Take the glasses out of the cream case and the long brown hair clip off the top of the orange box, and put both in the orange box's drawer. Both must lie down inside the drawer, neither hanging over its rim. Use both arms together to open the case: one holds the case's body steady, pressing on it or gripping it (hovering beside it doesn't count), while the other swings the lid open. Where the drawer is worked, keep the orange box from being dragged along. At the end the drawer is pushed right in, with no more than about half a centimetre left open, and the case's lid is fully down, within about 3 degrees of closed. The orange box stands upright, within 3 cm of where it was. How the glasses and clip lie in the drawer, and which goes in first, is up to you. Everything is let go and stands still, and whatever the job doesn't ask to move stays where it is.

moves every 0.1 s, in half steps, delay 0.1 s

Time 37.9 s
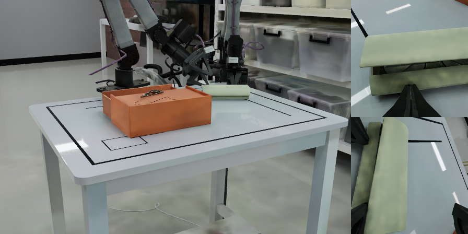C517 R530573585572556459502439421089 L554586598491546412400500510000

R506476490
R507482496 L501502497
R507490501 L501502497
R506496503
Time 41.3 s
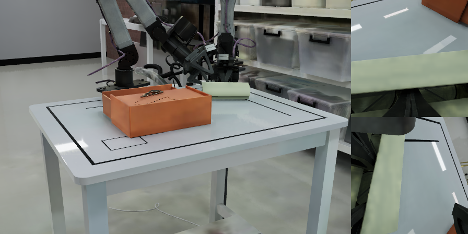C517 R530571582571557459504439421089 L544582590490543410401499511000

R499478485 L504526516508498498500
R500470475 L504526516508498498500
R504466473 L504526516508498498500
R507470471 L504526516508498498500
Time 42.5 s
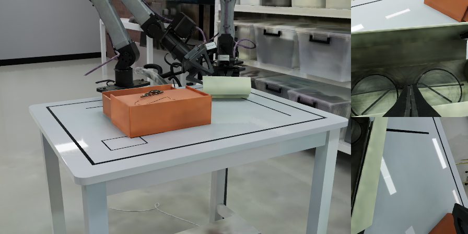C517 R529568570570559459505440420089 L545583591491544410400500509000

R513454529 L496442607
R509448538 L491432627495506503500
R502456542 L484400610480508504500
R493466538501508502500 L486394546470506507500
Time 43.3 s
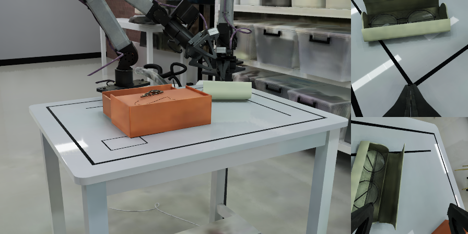C517 R532557582572559463508441420079 L546580622492557418401502511000

R522570529578530586476 L486432462472502508500
R504578541584536589464 L487432464472502508500
R499572548586542588476 L488436465474502507500
R477552542563532566488 L489448472478502505500
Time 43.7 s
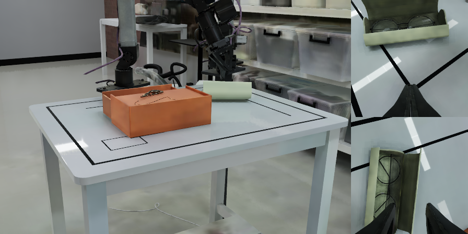C517 R545563583541589479511472405032 L546579621491555417401501511000

R456530537540520545500 L491470482486502503500
R445512532522510529500 L494488492494502501500
R459502522512506518500 L496496497
R474498514507504512500
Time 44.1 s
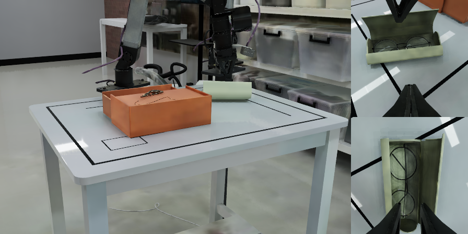C517 R545569586517599498502498400020 L544572617490546412401500512000

R481496510505504509500 L501504502
R486496508504502507500 L501504502
R494496506 L501504502
R499496503 L501504502
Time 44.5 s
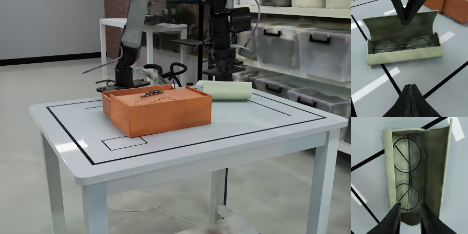C517 R543569587513599501500501400020 L544572617490546412401500512000

L501504502
L501504502
L501504502
L501504502
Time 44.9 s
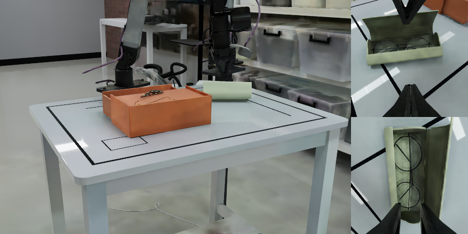C517 R543569587512599501499501400020 L544572617490546412401500512000

R505520502 L501504502
R510540502 L501504502
R513558502500498500495 L501504502
R511576503499496503495 L501504502
R504564503 L501504502
R504542503
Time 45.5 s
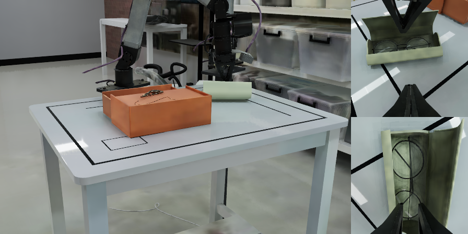C517 R544574587512599501500501400016 L544572617490546412401500512000

R503532501
R503536501
R498546501
R496552500
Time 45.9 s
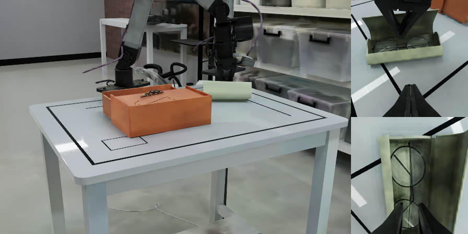C517 R546578587514599501500501400016 L544572617490546412401500512000

R494552501
R496550502
R496540502
R496530500
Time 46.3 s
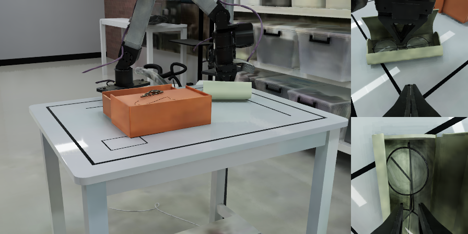C517 R546582587513599501500501400016 L544572617490546412401500512000

R494524501
R491522500
R489522501
R488522502
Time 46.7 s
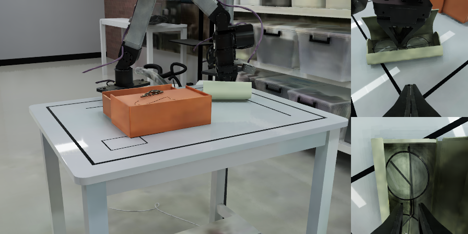C517 R547583587514599501500501400016 L544572617490546412401500512000

R489520501
R494512501
R499504498
hold
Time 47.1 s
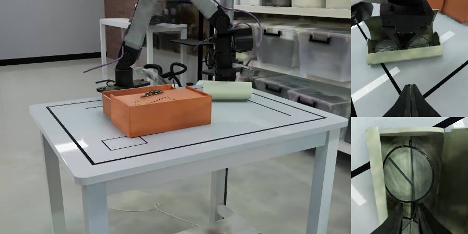C517 R545586587512599501501501400016 L544572617490546412401500512000

hold
hold
hold
R498500496500502500495
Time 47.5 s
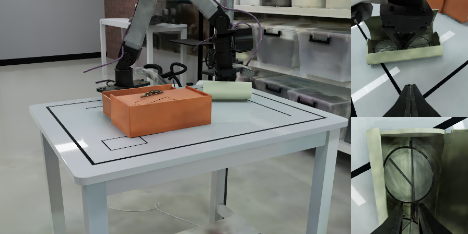C517 R546586587512599501501501400016 L544572617490546412401500512000

R499500494500502500495
R500500496500502500493
R500498496500502500494
R501496488488502499495
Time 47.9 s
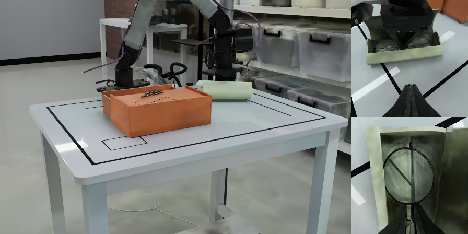C517 R545586587512599501501501400008 L544572617490546412401500512000

R499492482479502500500
R499490478470502500500
R499486473465502498500
R499484469461504498505
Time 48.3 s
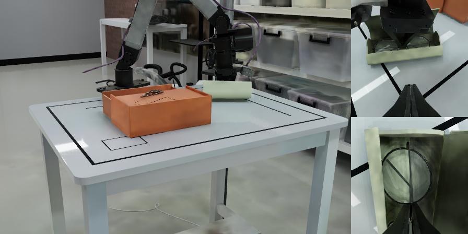C517 R546586587512599495503494400003 L544572617490546412401500512000

R497482465461504498500
R498484471470506498500
R497486477478506498500
R498488479487506498500
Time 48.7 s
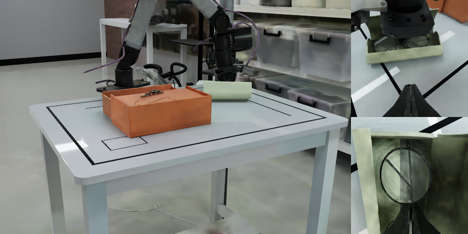C517 R546585585512597481504480402003 L544572617490546412401500512000

R496488484490506498500
R496478484492506498500
R496468484492506498500
R500458487495504498500
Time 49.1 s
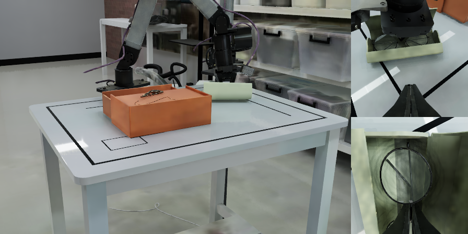C517 R546585584512597478504477403003 L544572617490546412401500512000

R501450488496504497500
R507426496497504495500
R511402503499504494500
R512386510499504494500
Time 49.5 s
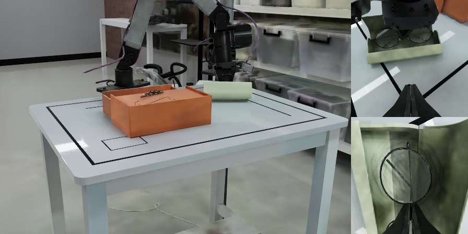C517 R544582583510597476504476403003 L544572617490546412401500512000

R506382515499504494500
R496416514
R489450508
R489474501
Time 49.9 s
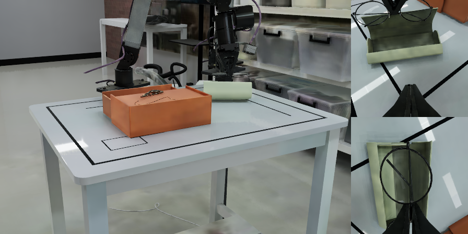C517 R547567584513596476502475403003 L544572617490546412401500512000

R496478500
R505478502
R510480502501500493500
R510486502
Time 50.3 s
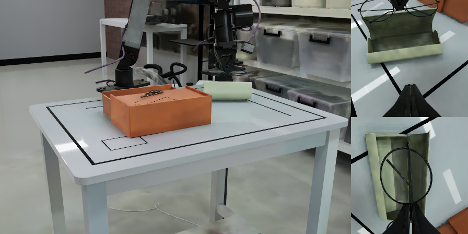C517 R545565584511596475502475403003 L544572617490546412401500512000

R505494502
R504500500
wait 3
R457478475506490511490
R410456451510482522497
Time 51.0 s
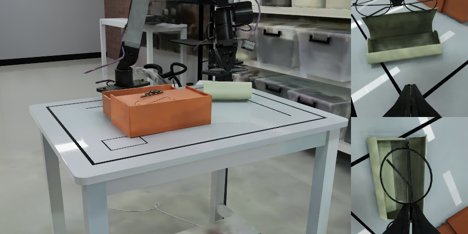C517 R546563584513596475502475403003 L544572617490546412401500512000

R368446428515474528498
R337458417520470533498
R324484426525460534498 L496478454522502495500
R326500437531454533498 L490458410544504490500
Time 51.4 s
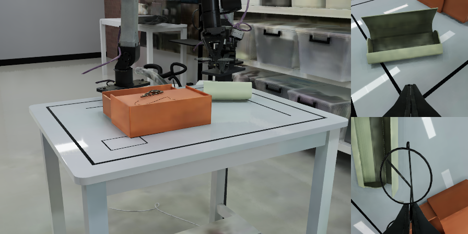C517 R530552571509597480509479403003 L544573617490548413401500512000

R331510443535448522498 L485432374560506486500
R339514445538446511498 L490438380576506484500
R344524450536442499498 L501508409597508482500
R352530452533438489498 L509568427612508481500
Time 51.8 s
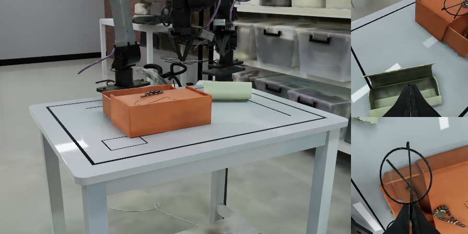C517 R502551555503600492522491403003 L540552589490559420401503514000

R360538455526442486498 L517598434616508483500
R367540455521446484498 L519590442607508488500
R421532479518454486498 L518572491584506491500
R469548505515462490498 L517572545563504496500
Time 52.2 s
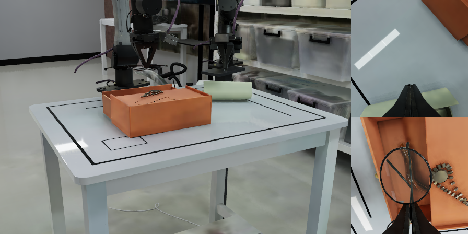C517 R476554542507600500534498406003 L540561564494587450402503518000

R508562523513468491498 L513576579548502497500
R511578524513480491498 L507566573531502499500
R511582517510488493498 L506558554516500500500
R512582510508492494498 L500520547
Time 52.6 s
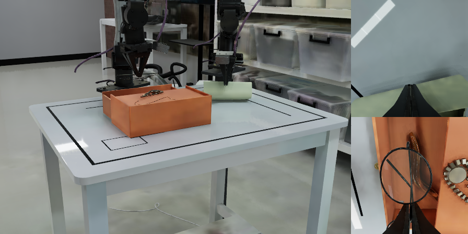C517 R473561543509600504545500411003 L542576572495596474402501520000

R511580508508496494498 L498476542492500502500
R510576506508496494498 L494452540486500503500
R511572508506496494498 L492446536484498504500
R509564509506498494498 L493460542488498502500
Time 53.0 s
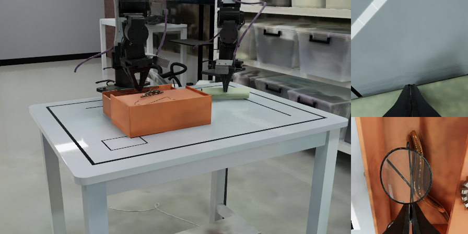C517 R473572543509600505547500412003 L543581582496597477402500520000

R510558510506498494498 L491476546492498502500
R508548511508498494498 L490452558478498505525
R508542516508498494498 L491426568466498509525
R508532519511498494498 L489394569454496511540
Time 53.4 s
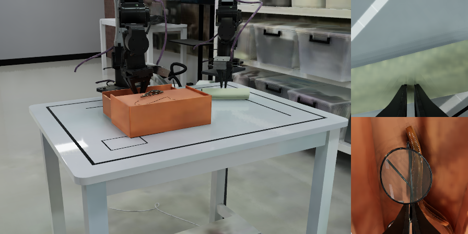C517 R474578542509600504547499412003 L543580590495597475402501521007

R507524521511498494498 L485372549441496513526
R506520524513498495498 L485400515452496512515
R505518527513498495498 L490440494471496509500
R503520528513498495514 L494472480485494506500
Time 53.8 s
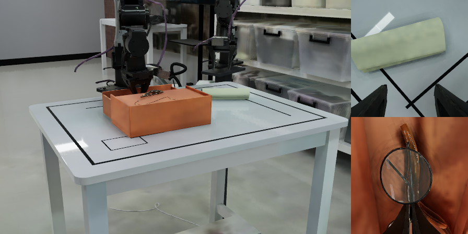C517 R474579541509600502547497412003 L542565604491589455402501522049

R503520528513498495513 L497490490493494504500
R503516523512498496509 L498494496497496504500
R501508515508498498500 L499496498
R502502508 L498496501
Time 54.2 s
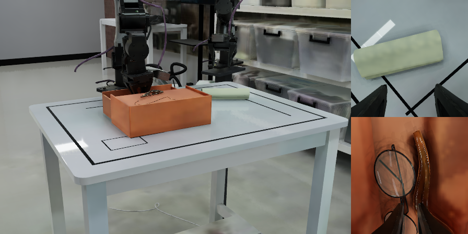C517 R475581544511599506548500412015 L541564602490586451402501521049

R498502505 L498496501
R498486505 L498496501
R498470505 L498496501
R497428504
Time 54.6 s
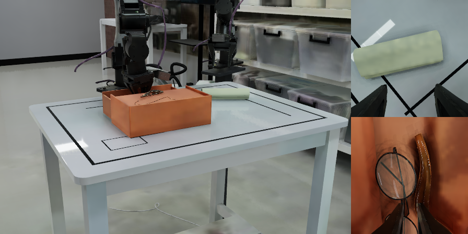C517 R475582544512599508548501412015 L541564602490586451402500519049

R500386496
R501360493
R498356505
R493406522508502502500
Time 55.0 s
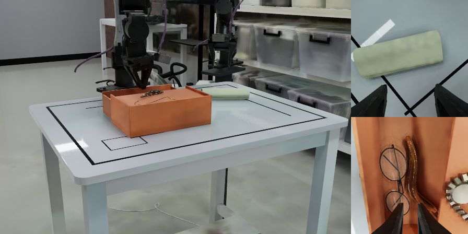C517 R476566541513599504548498412015 L541564602490586451402500519049

R492450527511502503500
R490482528509502504500
R493488517
R497488506
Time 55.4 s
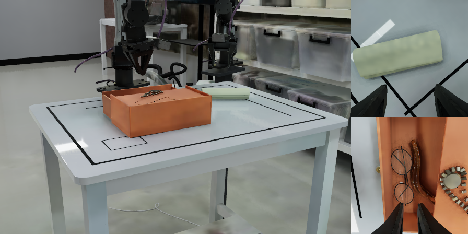C517 R475558543512599508548501412015 L541564602490586451402500520049

R497488504
R497488499
R499490498
R500492496
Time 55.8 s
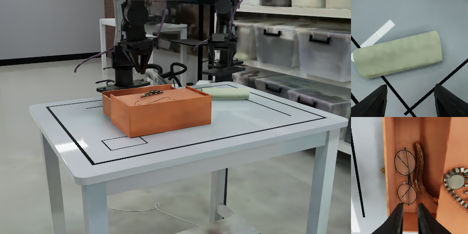C517 R475558545512599509548502412015 L541563602490586450402500520049

R499496494
R500498496
hold
hold
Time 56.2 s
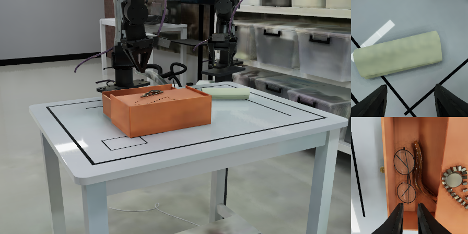C517 R475557544512599508547502412015 L541563602490586450402500520049

R484512525478500496494
R471524552454502491494
R456536575435502489488
R454538567426504490492
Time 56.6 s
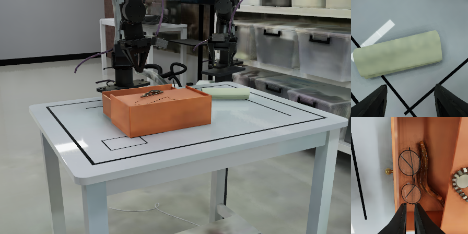C517 R472558552514599495547489412004 L541563602490586451402500520049

R473554526449502493500
R488568499474498498500
R500578479494496501500
R502578474494498501500
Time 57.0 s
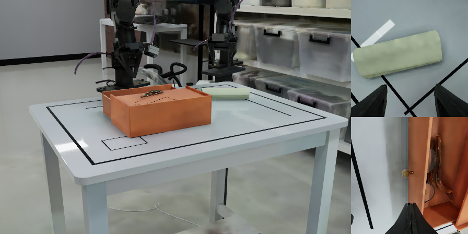C517 R467567561517594471544466417000 L541563602490586451402500520049

R502550474491498500500
R502526474489498501500
R509508461488498499500
R516508453493500499500
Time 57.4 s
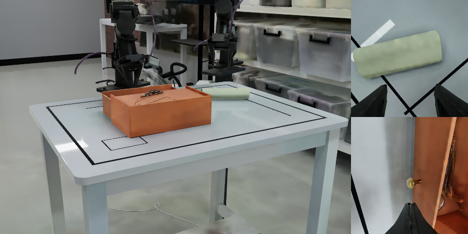C517 R468574559517594470544466417000 L541563602490586451402500520049

R520514453
R523512449495500498500
R527504436489502497500
R530498425487502498500
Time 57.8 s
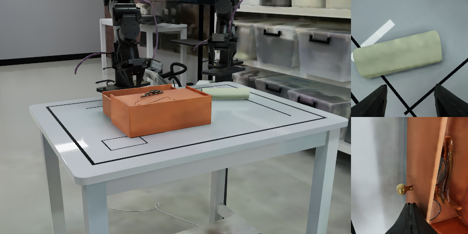C517 R470576556517595473546469417000 L541563602490586451402500520049

R535494418487502498500
R539490407482504496500
R540488406481504494500
R540490406481504494500
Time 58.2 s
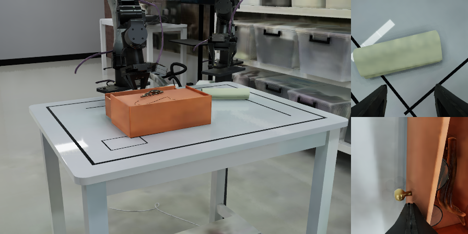C517 R474578549515596477547473416000 L541563602490586451402500520049

R535488418481502494500
R529490428483502493500
R524490439483502493500
R524492444486502494500
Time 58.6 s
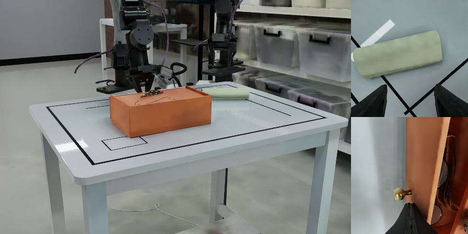C517 R478578541515596475546471416000 L541563602490586451402500520049

R524492447486502496500
R524492447488500495500
R518492454488500495500
R516492462488500495500
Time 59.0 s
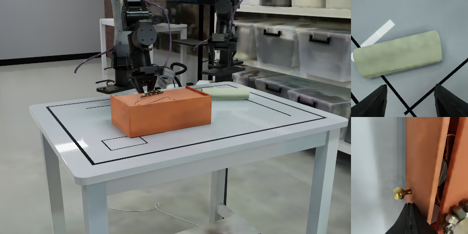C517 R480578537515595474545470416000 L541563602490586451402500520049

R512494471488500495500
R511494474489500497500
R511494474489500497500
R511494474489500497500
